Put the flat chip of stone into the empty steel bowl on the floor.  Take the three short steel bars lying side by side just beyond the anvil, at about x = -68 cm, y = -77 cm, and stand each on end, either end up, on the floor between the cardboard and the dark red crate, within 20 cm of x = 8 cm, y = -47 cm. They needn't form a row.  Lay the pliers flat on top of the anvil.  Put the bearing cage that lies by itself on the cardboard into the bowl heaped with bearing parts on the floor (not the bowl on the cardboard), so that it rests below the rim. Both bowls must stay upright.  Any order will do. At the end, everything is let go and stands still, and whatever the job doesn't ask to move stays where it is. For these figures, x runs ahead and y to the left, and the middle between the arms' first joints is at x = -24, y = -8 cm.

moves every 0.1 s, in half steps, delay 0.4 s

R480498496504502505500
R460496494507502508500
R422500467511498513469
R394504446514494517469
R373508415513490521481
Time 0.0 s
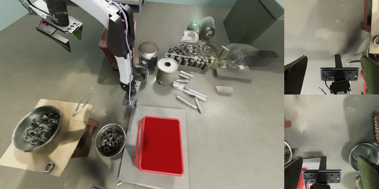C561 R420580363453587512523499597087 L379580191455589512525499597087

R368510398512490523500
R376510379508492525500
R385508367507492527500
R403506357503494528500
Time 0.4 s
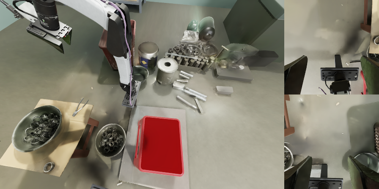C561 R409580354447584511516496599057 L379580191455589512525499597087

R413506352501494529500
R431504346497496528500
R441506340494496527500
R457506335492496528500
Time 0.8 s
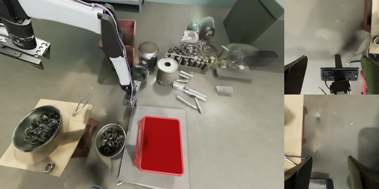C561 R392583331438579506502494600056 L379580191455589512525499597087

R469506334490496527500
R485508332488498527500
R495510331485498526500
R510516332485498524500
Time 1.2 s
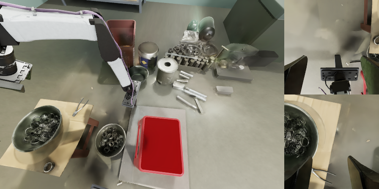C561 R384585303430572497491495599056 L379580191455589512525499597087

R519520334482498523500
R532534340483500520500
R540542346483500520500
R545566361486500515500
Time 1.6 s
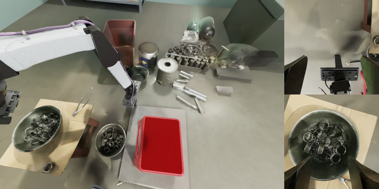C561 R385587277425565488482498598056 L379580191455589512525499597087

R548584377490500514500
R536598410496502508500
R528604436500502506500
R512584471501506504500
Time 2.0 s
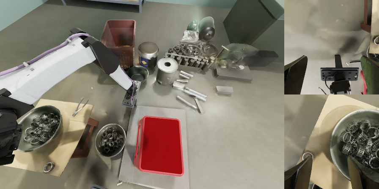C561 R395595246422558476472503596056 L379580191455589512525499597087

R504564492503506503500
R495530497499508504500
R492510496498506507500
R492504494498506507500
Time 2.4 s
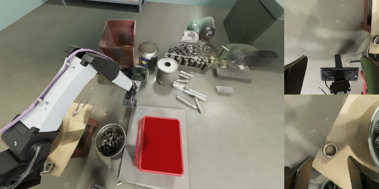C561 R404612232424559473467501594056 L379580191455589512525499597087

R494506496500506506500
R495506497501506504500
R496508499501506504500
R497506499501506504500
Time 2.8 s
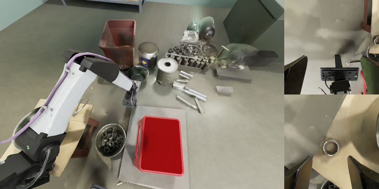C561 R405618232424560474467500594056 L379580191455589512525499597087

R497504499
hold
hold
hold
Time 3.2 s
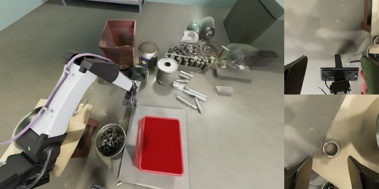C561 R405618232423559475468499595056 L379580191455589512525499597087

hold
hold
R496502487494490500495
R491502473487482500495
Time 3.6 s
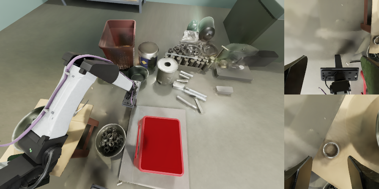C561 R404618231422558476470499595056 L379580191455589512525499597087

R482516470485474499500
R477524468483466499500
R469538483487472498500
R470548493491476499500
R481546494495482497500
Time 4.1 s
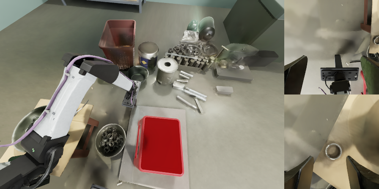C561 R404619230422557473468502595052 L379580191455589512525499597087

R492544494497488499500
R496532495497490499500
R496526495497492499500
R496520495497492499500
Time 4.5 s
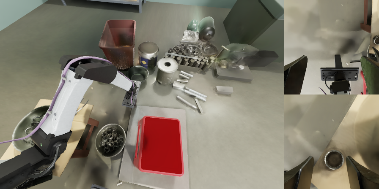C561 R401627230426557464461506592052 L379580191455589512525499597087

R497520497499492498500
R500522500501492497500
R501526504505492496500
R502526506504492494500
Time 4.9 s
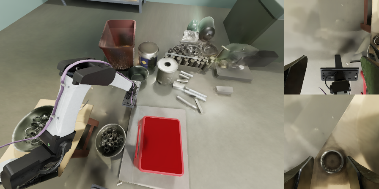C561 R400633230426557464460507591052 L379580191455589512525499597087

R504526507506492494500
R504526507506492494500
R504526507506492494500
R504526507506492494470
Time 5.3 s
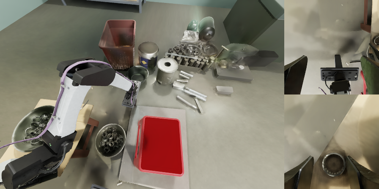C561 R400633229425555462460508591052 L379580191455589512525499597087

R504526507506492494470
R507526508506492494482
R507526508508494491488
R510522511510496491488
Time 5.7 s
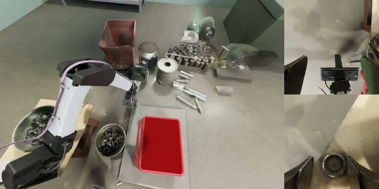C561 R400633229425555462460508591046 L379580191455589512525499597087

R514518517511496488488
R518498522513496487490
R521480525515498487490
R527448525513498487490
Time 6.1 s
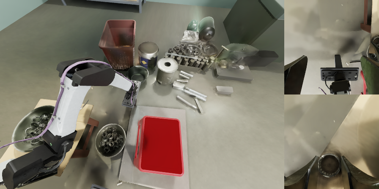C561 R399633229425554461458507591035 L379580191455589512525499597087

R530418526510498491490
R527402518501498496490
R520388504492498502490
R508390491486498509490
R500396487484500509490
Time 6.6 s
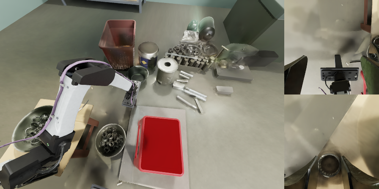C561 R400633230428559463458505590035 L379580191455589512525499597087

R500408487484500509490
R499410485484500509490
R499410485482500510490
R497410484482500510490
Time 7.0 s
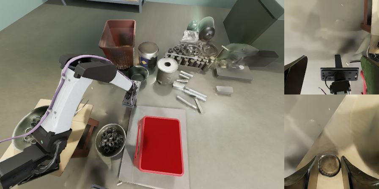C561 R403630234431564466457502590035 L379580191455589512525499597087

R497416484482500510490
R500440487488500508490
R502476493495500504490
R503504497
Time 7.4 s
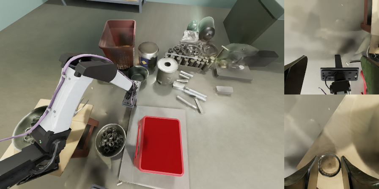C561 R403628234431563466457502590035 L379580191455589512525499597087

R502514499
R501514502
R499514503
R499514503
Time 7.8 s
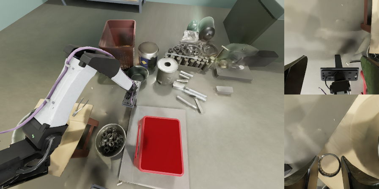C561 R403617232428557461456507590035 L379580191455589512525499597087

R499514503
R499512503
R499512503
R499512503
R499512503
R520514491500494494490
R542514482498486488490
R591518468499468479490
R632522459499454471490
R666538473507446464490
R680544489511442463490
R667558523522446463490
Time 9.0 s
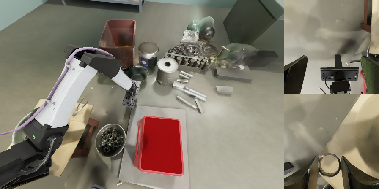C561 R405618230430558459454508589035 L379580191455589512525499597087

R652576547531448465490
R631596577540452468490
R619608600546456468490
R608608618550460467490
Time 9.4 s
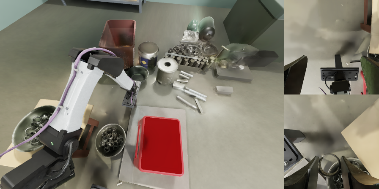C561 R429628225452571449436512576035 L379580191455589512525499597087

R601606627551464464490
R590604639553476464490
R583608650556486460490
R568610655555502463490
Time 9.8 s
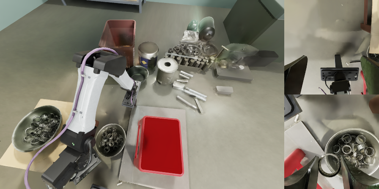C561 R448644235474587458424509565035 L379580191455589512525499597087

R554608653553514464490
R535600627543520471490
R517594602534526476490
R512570568522520482490
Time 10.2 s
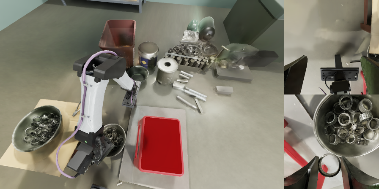C561 R459660253490597479420505560035 L379580191455589512525499597087

R512548542515512487490
R514522525507506489490
R514510518505504490490
R515502520505502490490
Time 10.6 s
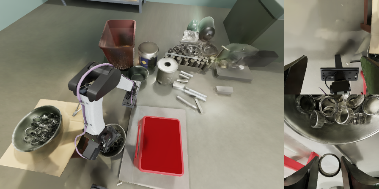C561 R462677271500600502426499567035 L379580191455589512525499597087

R516502522505502490490
R516502524507502489490
R516502524507502489490
R516502524507502489490
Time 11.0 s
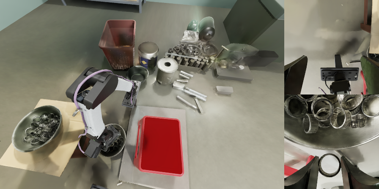C561 R462681273501600504427498569035 L379580191455589512525499597087

R514500523508502491490
R511500520506502494490
R507498515505500496490
R506498511
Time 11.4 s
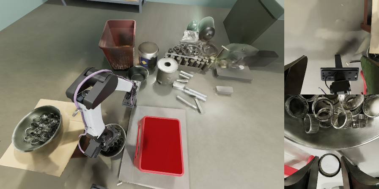C561 R463681273502600504428499569035 L379580191455589512525499597087

R502498506
hold
hold
hold
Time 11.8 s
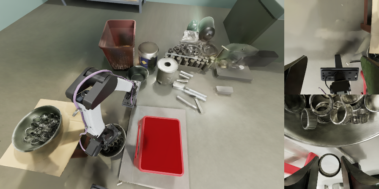C561 R464682275505600506428500570035 L379580191455589512525499597087

hold
hold
R496508493496502501490
R492516490494504502490
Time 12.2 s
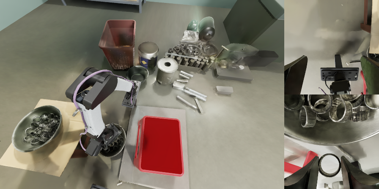C561 R464682276505600507428499570035 L379580191455589512525499597087

R490532489492506502490
R488548483491506505490
R487558481491506505490
R486562477491504505490
R486556477493504504490
R486548477493504504490
R491536484
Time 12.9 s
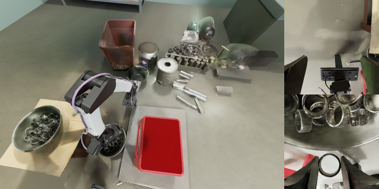C561 R464686277506599508429499571035 L379580191455589512525499597087

R496526493498502501490
R499516496
R499512498
R501508497502500499514
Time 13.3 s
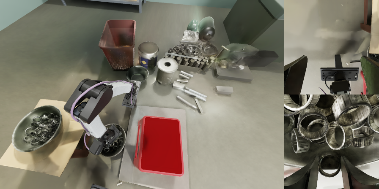C561 R463694276506600506430499572034 L379580191455589512525499597087

R501508497502500499508
R502506499502500499506
R503504503
R508490510506500498500
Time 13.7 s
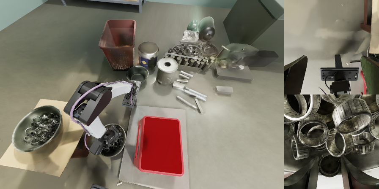C561 R462695275506600506430500572035 L379580191455589512525499597087

R512476517508500498500
R515448520508500498500
R519418525508500498500
R516414518504500499500
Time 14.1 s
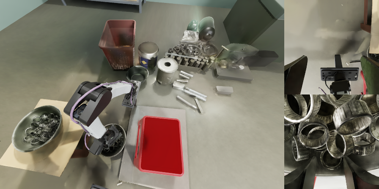C561 R462696275506600506431500572043 L379580191455589512525499597087

R508426504499502503500
R503456495
R503474495
R503482495
R501484491
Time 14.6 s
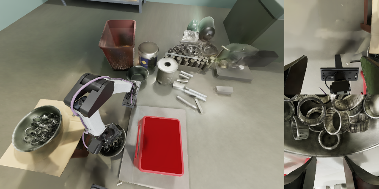C561 R463687278507599508431499572043 L379580191455589512525499597087

R499484490495500504500
R498486488495498504500
R499490490
R501496496
